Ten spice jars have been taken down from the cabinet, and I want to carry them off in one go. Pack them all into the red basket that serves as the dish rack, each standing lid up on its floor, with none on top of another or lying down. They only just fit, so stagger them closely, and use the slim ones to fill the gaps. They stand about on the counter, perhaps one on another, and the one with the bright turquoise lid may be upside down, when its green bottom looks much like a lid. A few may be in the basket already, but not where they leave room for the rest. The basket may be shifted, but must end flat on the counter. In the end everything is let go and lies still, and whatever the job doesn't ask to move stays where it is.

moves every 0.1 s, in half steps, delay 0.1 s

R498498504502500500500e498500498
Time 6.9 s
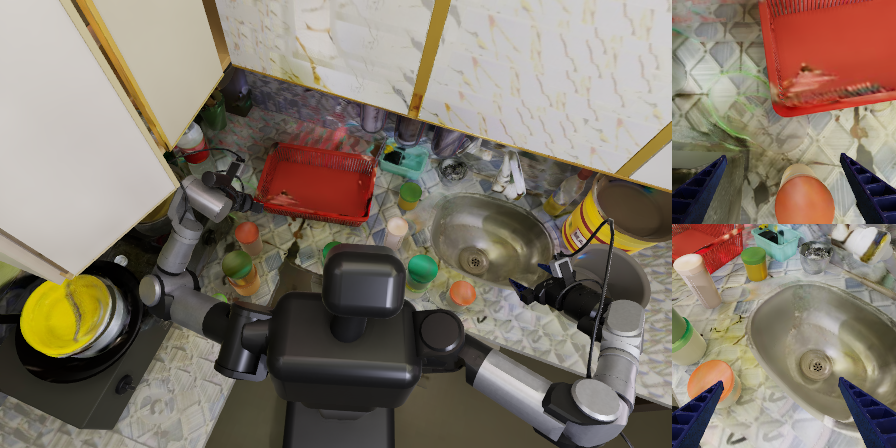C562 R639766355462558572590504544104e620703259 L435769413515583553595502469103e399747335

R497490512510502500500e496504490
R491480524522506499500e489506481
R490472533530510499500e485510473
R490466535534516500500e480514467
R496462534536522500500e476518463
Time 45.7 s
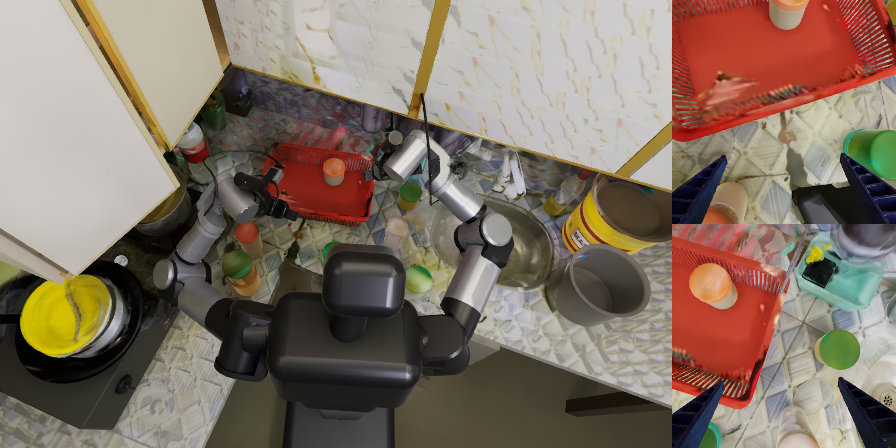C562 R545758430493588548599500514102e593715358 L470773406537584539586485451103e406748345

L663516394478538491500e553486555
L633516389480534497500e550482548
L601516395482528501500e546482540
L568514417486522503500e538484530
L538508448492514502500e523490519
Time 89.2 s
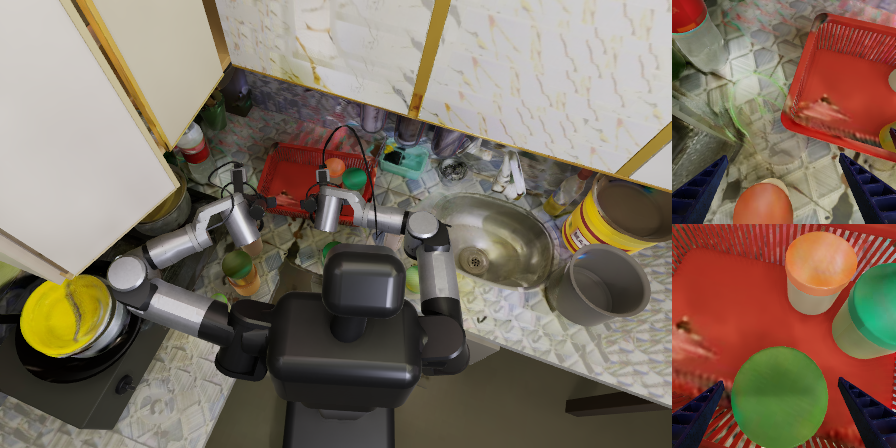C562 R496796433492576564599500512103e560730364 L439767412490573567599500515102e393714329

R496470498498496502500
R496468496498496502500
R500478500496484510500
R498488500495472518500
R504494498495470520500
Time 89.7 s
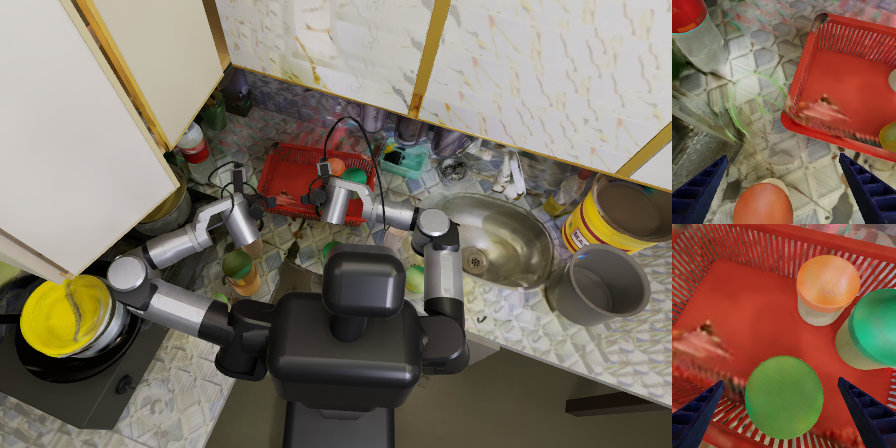C562 R496789434481576562597506522103e566727365 L439767412490573567599500515102e393714329

R498492490495468520500
R499488484495470520500
R499486482495470522500
R499484480495470520500
R503484482495472520500
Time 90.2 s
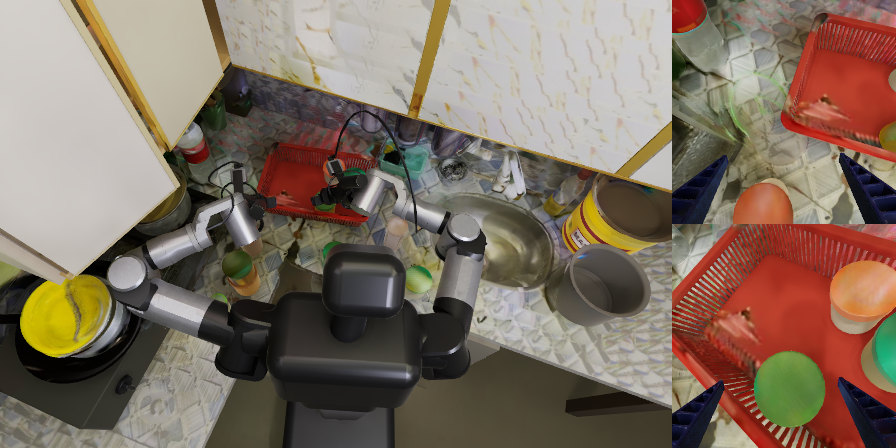C562 R496786431450572548584525549103e583731362 L439767412490573567599500515102e393714329

R505484482495472522500
R511486481493474520500
R508492492495486512500
R504496500
hold
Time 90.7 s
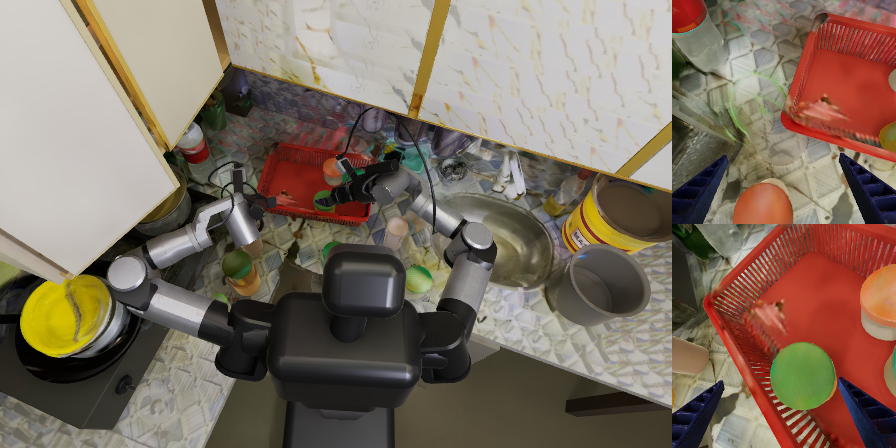C562 R497783427432565534568538563103e590735359 L439767412490573567599500515102e393714329

R496500496
R498500496
R498500496
R496500496
R496500496
R498500496
R496500496
R496500496
R496500496
R496500494
R500500492e504504498
R511498483498496502500e516510491
R533494474498492504500e533518482
R550490463498490506500e551526469
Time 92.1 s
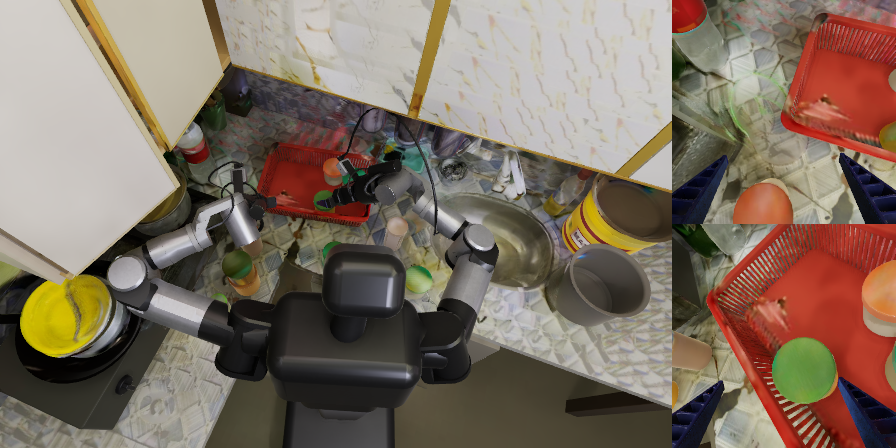C562 R499782425431565532566539565103e593737357 L439767412490573567599500515102e393714329

R566484455500488508500e562532459
R581480444504484508500e569532447
R597478437508482504500e575530434
R607476427512480499500e576524424
R612476416518478495500e576516414
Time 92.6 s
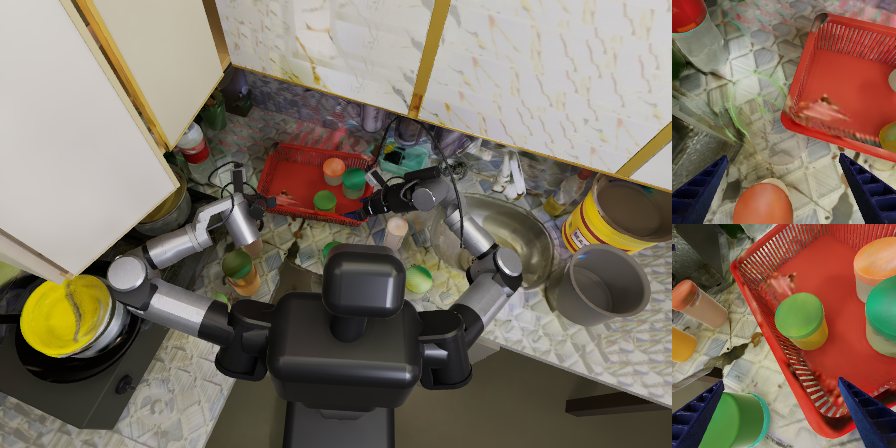C562 R524777409424561523553537577103e611743342 L439767412490573567599500515102e393714329

R616480406521476489500e572506406
R611486396521472483500e564494407
R603490391521468477500e556482409
R593494389519466471500e546472416
R583500390517466469500e536466424
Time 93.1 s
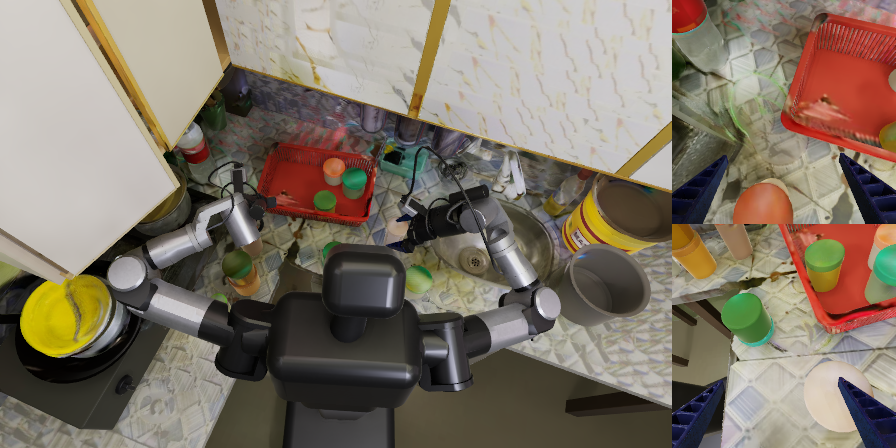C562 R552774383430570515533512594103e627742320 L439767412490573567599500515102e393714329

R569502396513466469500e529464433
R558504407507468472500e519464447
R544504424505472476500e514468459
R531504442503478480500e509474472
R518502463501486488500e505484484
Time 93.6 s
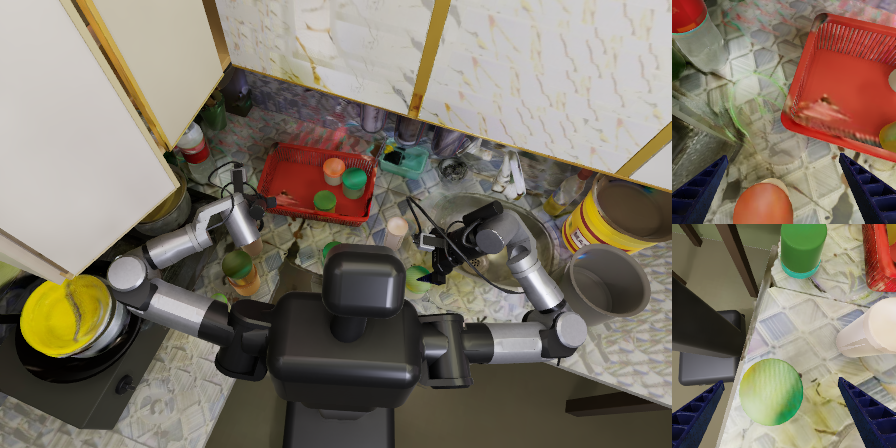C562 R566775361446584504508500600103e633734307 L439767412490573567599500515102e393714329

R505500484500494496500e502494494
R500502494
R500500498
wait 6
R500512500
R500524500
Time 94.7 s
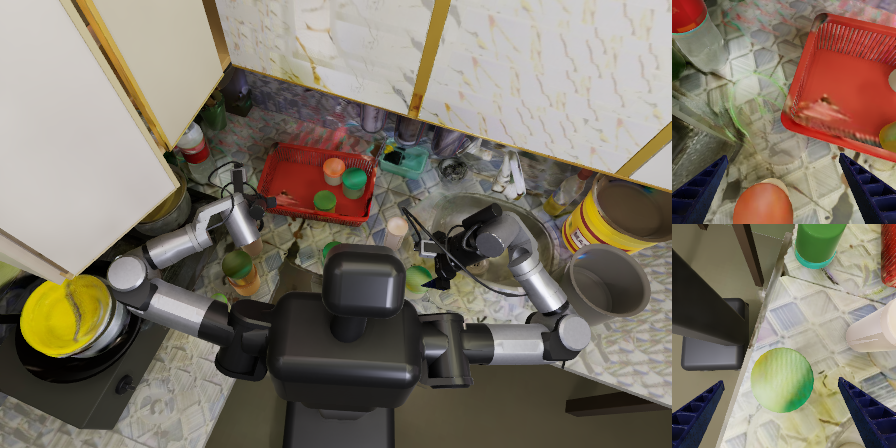C562 R567775359448585503505500600103e633733305 L439767412490573567599500515102e393714329

R498532498
R498530498
R498530498
R498530500
R498530498
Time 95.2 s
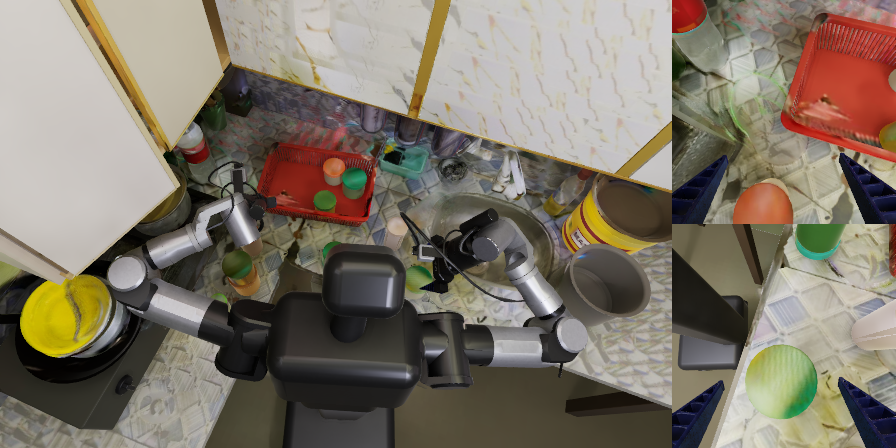C562 R568782359448586503505500600103e633736304 L439767412490573567599500515102e393714329

R498528498
R496520498
R496518500
R498520500
R498522498
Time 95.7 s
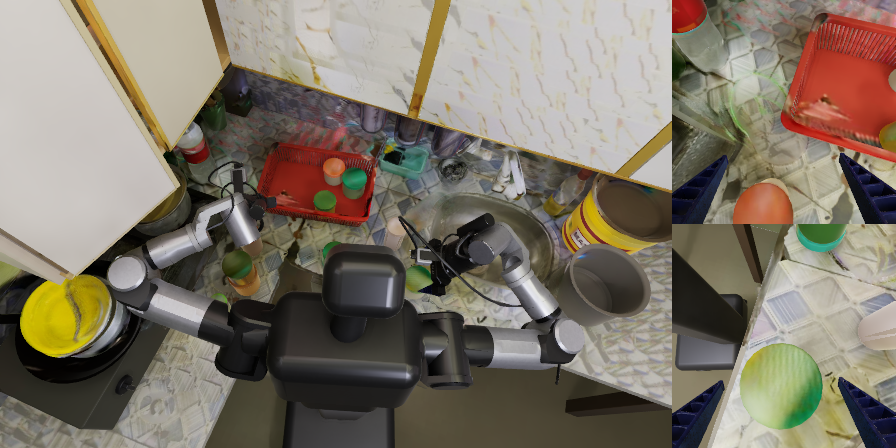C562 R567788359448586503505500600103e632739302 L439767412490573567599500515102e393714329

R498520500
R498518500
R498516500
R500514500e494522496
R500514500e494522496
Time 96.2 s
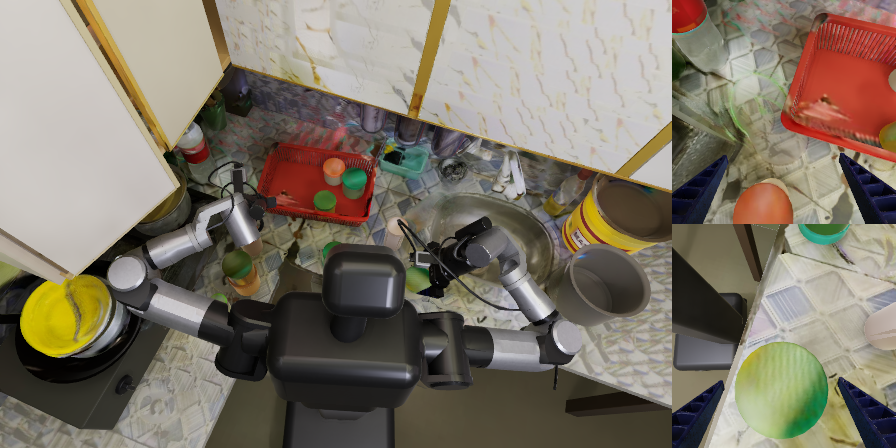C562 R567793359448585502505500600103e632742301 L439767412490573567599500515102e393714329

R498512500
R500510500
R498510500
R498510502
R498510500
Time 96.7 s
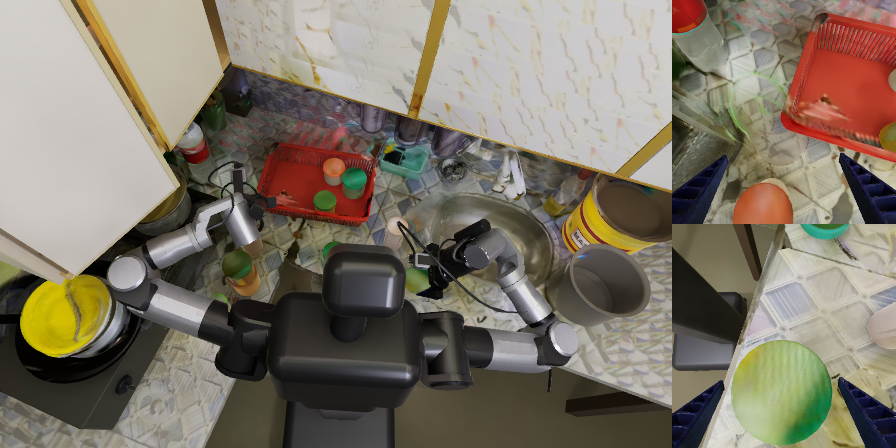C562 R567795359448585502505500600103e631744301 L439767412490573567599500515102e393714329

R500508502
R500508500
R500510502
R498510500e494518496
R498510500e494518496
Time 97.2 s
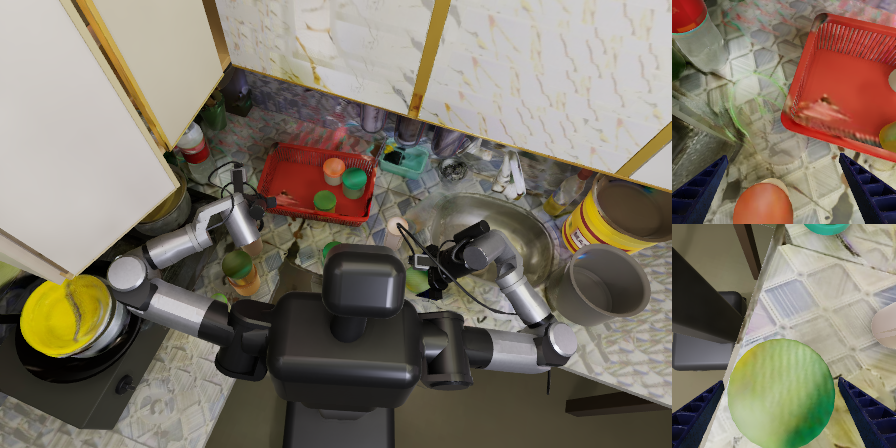C562 R567798359448585502505500600103e631746301 L439767412490573567599500515102e393714329

R498508502
R500508500
R500506500
R500504502
hold
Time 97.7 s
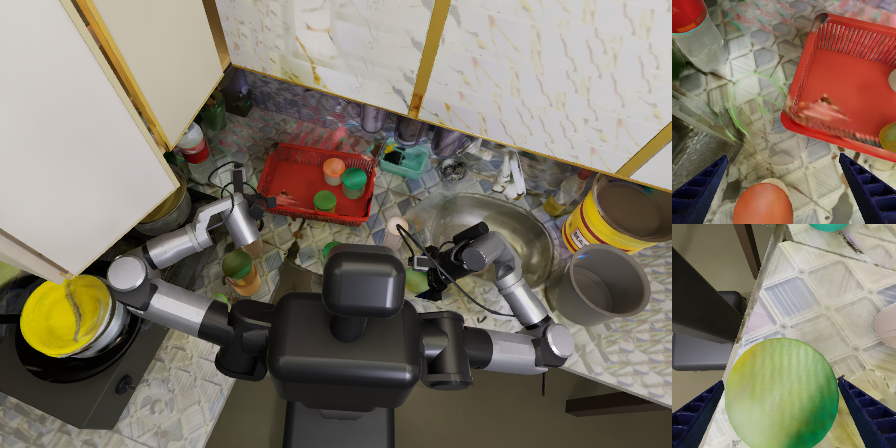C562 R567799359448585502505500600103e630747300 L439767412490573567599500515102e393714329

hold
hold
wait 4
R500500500500500500460
R500500500500500500460
R500500500500500500460
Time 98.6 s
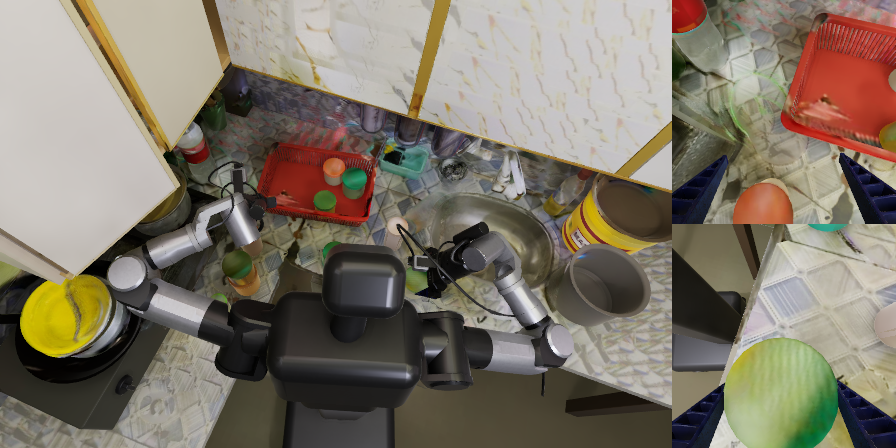C562 R567799359448585503505500600089e630748300 L439767412490573567599500515102e393714329

R500500500500500500460
R500500500500500500460
R498488500
R498476498
R498468500
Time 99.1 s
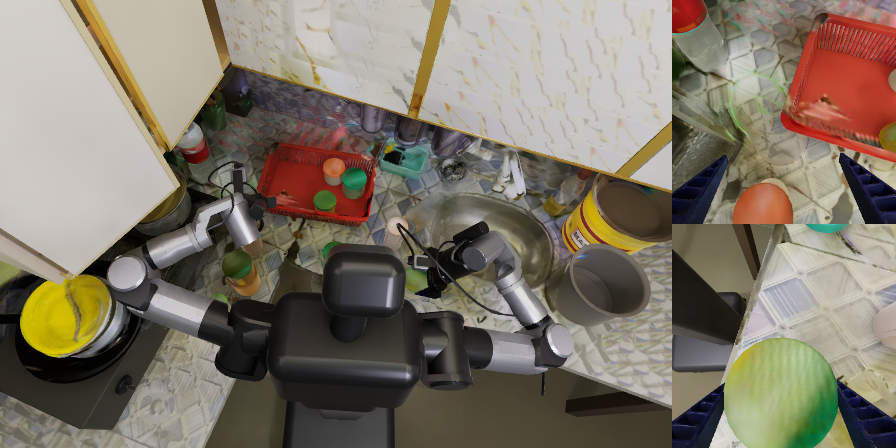C562 R567797359448585502505500600089e630747301 L439767412490573567599500515102e393714329

R500474500
R490480500
R480482499498502498490
R476482497
R476482497
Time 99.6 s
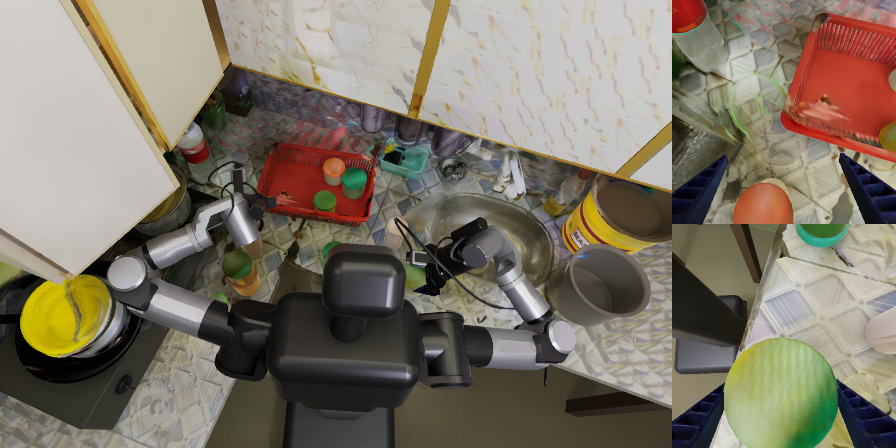C562 R564792359448586503507501600089e630745304 L439767412490573567599500515102e393714329

R476482495498500498490
R484486497
R484486499
R480484499498498498490e501478524
R478482499e499476530
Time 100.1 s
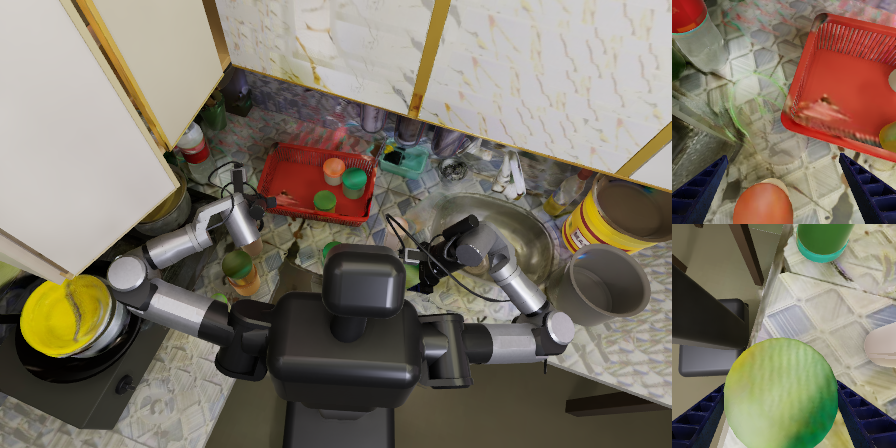C562 R559788359449586501507503600089e630743310 L439767412490573567599500515102e393714329

R478482501498500498490
R476480499
R476480499498498498490
R476482499496498498490
R476482501
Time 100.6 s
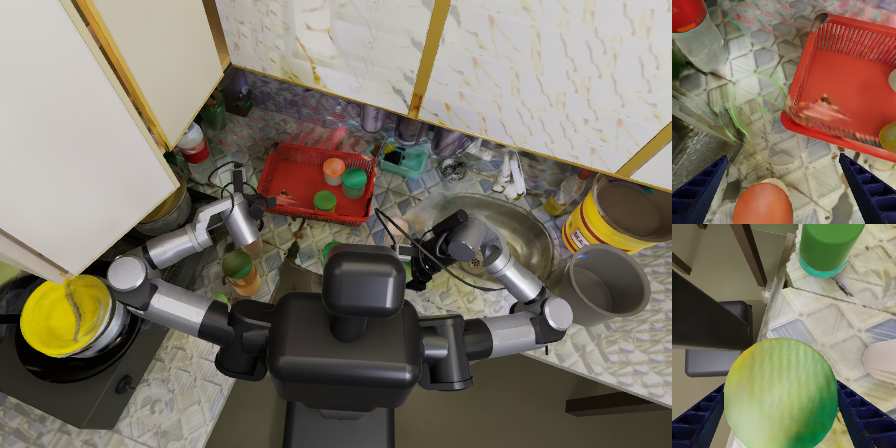C562 R553784359451587499507505600089e629739317 L439767412490573567599500515102e393714329

R478482501498500498490e493480530
R478482501496500498490e491476530
R480480503496502498490
R478480505
R476482503496500498490
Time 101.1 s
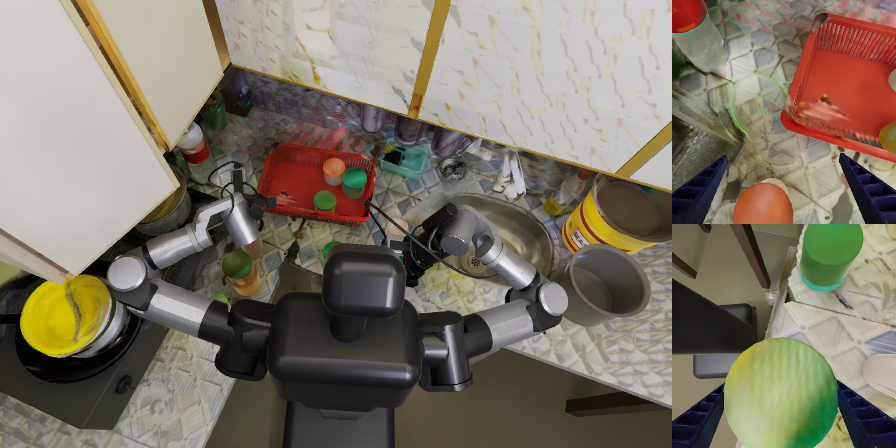C562 R547779360452587497508508599089e626736325 L439767412490573567599500515102e393714329

R478482501
R486488501e495480516
R494494500e500478506
R496496500498500498490
R494494500
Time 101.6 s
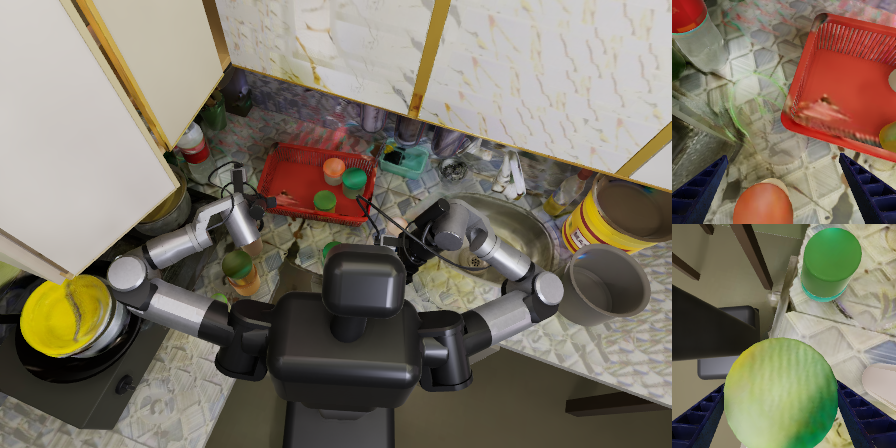C562 R544777361453588496509510599089e624734330 L439767412490573567599500515102e393714329

R492494500
R492494500498502500490
R494496500
R494496500e498484506
R492494498498500500490e498482506
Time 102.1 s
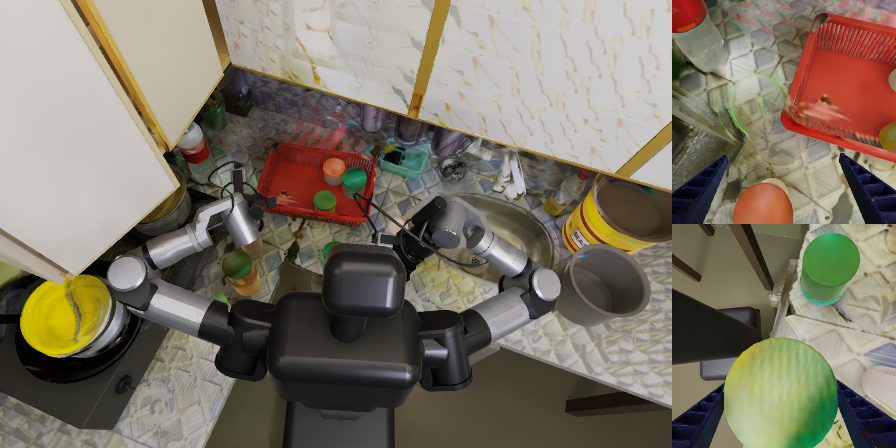C562 R542776361452588495509510599089e623733332 L439767412490573567599500515102e393714329

R496494500
hold
hold
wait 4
R497498512500504500490e494502508
R486494549502514502490e483510521
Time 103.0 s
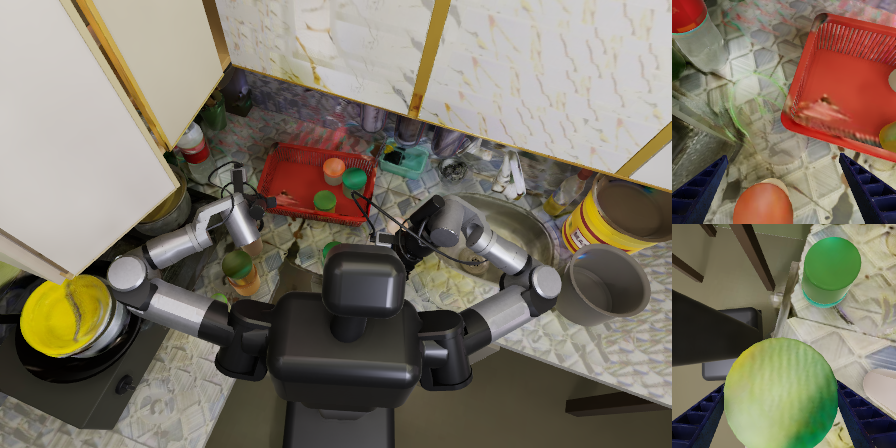C562 R541775362452588495510511599089e621732335 L439767412490573567599500515102e393714329

R475490593508524506490e470518540
R466486630510536508490e455522552
R459484650508544506490e437520565
R452484657506548506490e421516572
R449488653504548504490e411510568
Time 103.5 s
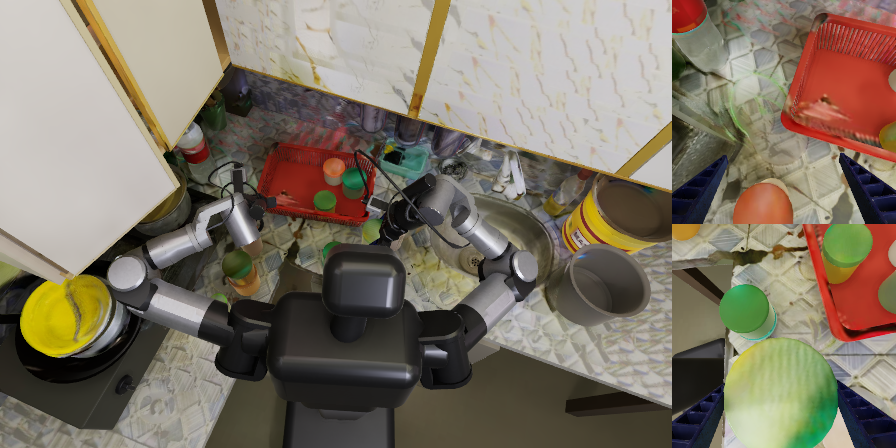C562 R532771396451585519544505590089e608736347 L439767412490573567599500515102e393714329

R449494641502548500490e405504565
R450500621502546498490e403496555
R455504598502540496490e408494543
R462504576502534494490e417490532
R470504550502526494490e437490521
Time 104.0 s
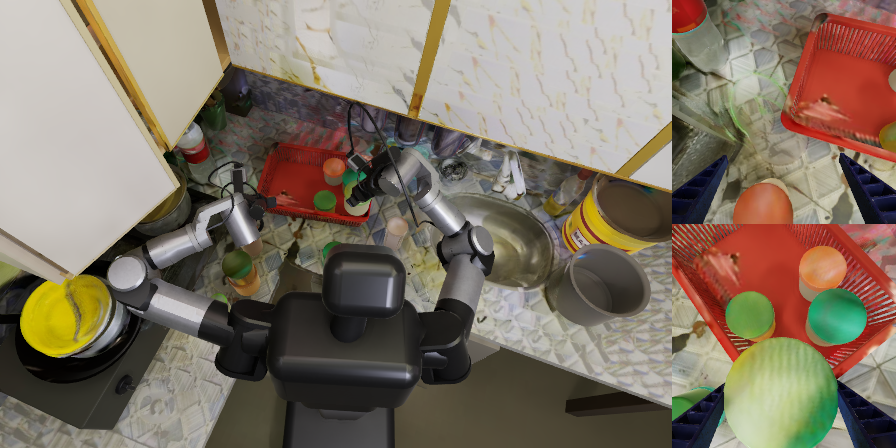C562 R521771425463585538574503567089e588736360 L439767412490573567599500515102e393714329

R483502527502514496490e463494512
R494502510e486498505
hold
hold
hold
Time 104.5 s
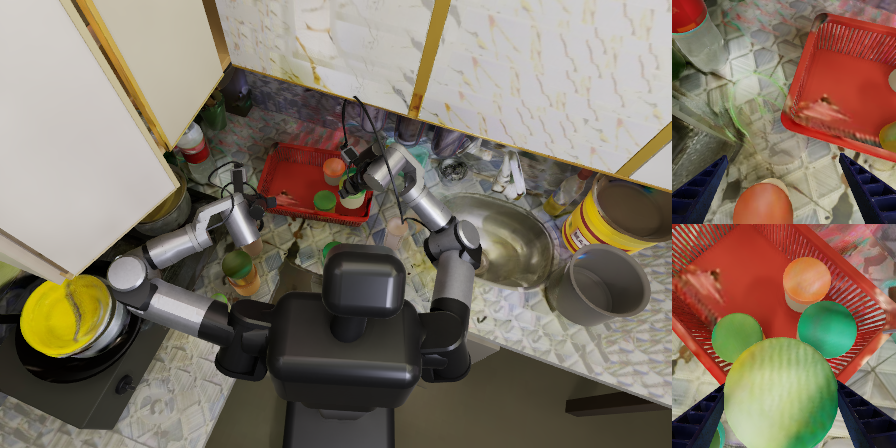C562 R518772430468585541580500560089e580735362 L439767412490573567599500515102e393714329

hold
R500512500
R500524500
R500532498
R498530498
R500530498
R500530498
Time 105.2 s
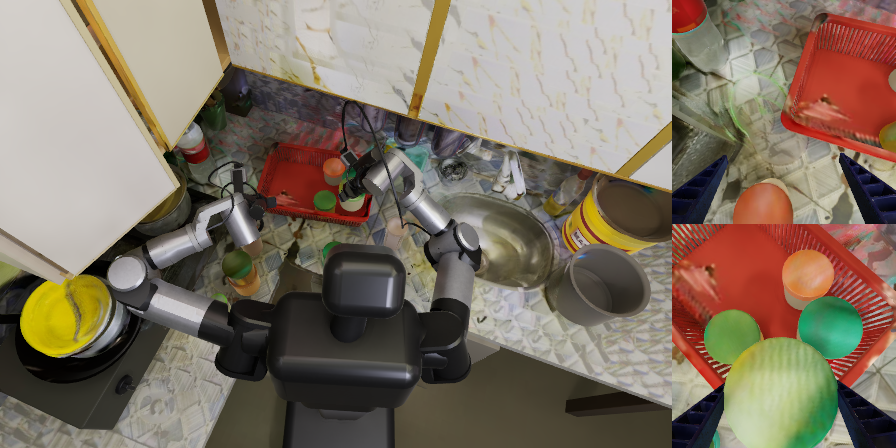C562 R518778430468585542580500560089e581738361 L439767412490573567599500515102e393714329

R500530498
R498530498
R498522498
R500520498
R500522500
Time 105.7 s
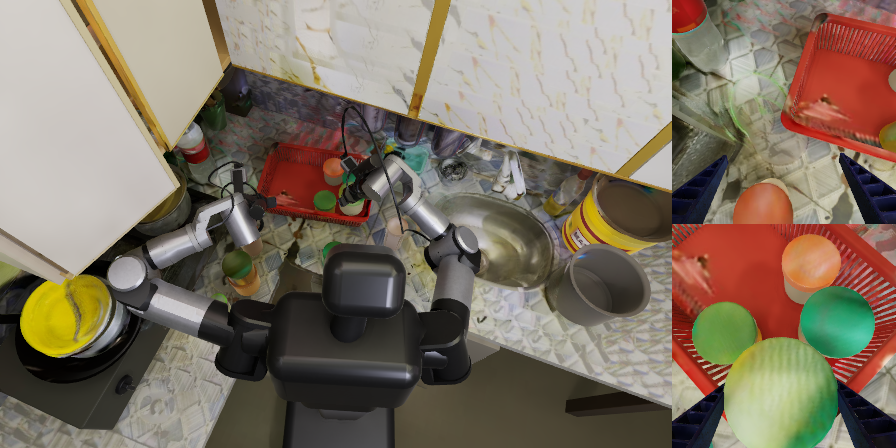C562 R518784430468585542580500560089e581742360 L439767412490573567599500515102e393714329

R500524498
R498520498
R498518498
R500518498
R500516498
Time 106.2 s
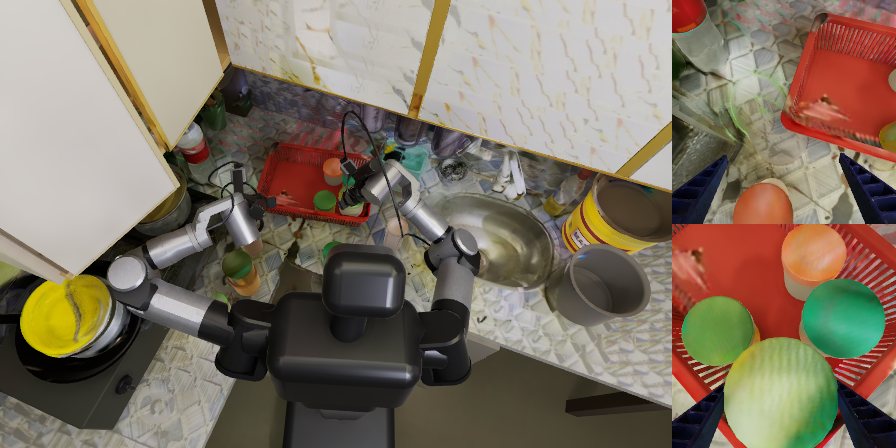C562 R518789430468585542580500560089e582744360 L439767412490573567599500515102e393714329

R500514498
R498512498
R498512500
R498510500
R502512498
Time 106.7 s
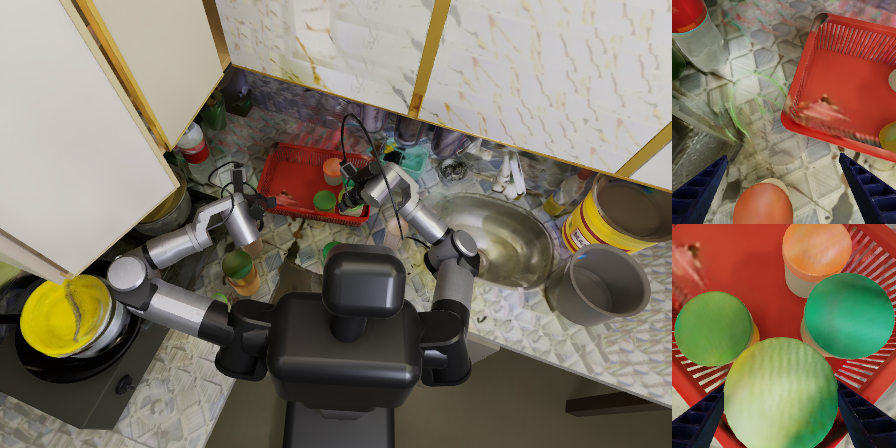C562 R517792430468585542580500560089e582746359 L439767412490573567599500515102e393714329

R502512498
R500510498
R500508500
R498510500
R500510500
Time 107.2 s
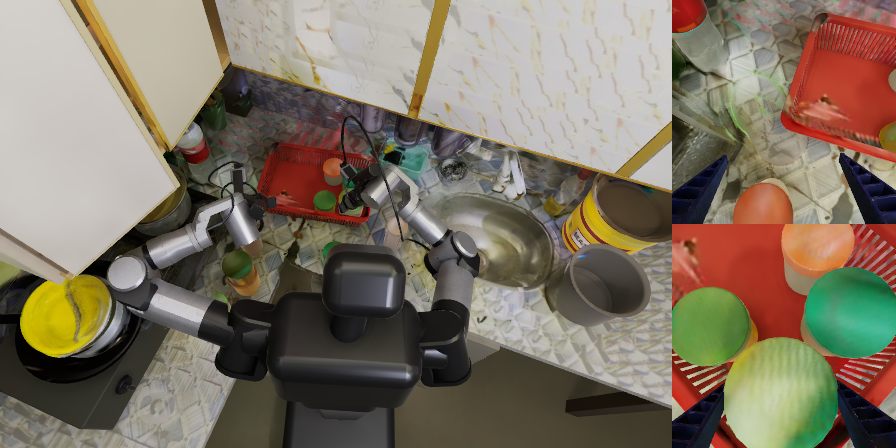C562 R518794430468585542580500560089e582747359 L439767412490573567599500515102e393714329

R500510498
R502510498
R500510498
R498508500
R498504500
